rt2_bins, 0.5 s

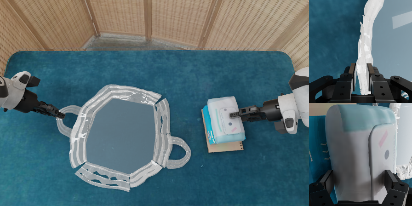R 477 -321 102, -8 75 -66, -6 66 75, 65. L 425 366 109, -8 -54 -84, -12 -83 55, 15. Camera 232 -7 856, 35 1 -94, 8 -100 2

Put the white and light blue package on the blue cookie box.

0 128 128 128 128 128 128 175 128 128 128 128 128 128 206
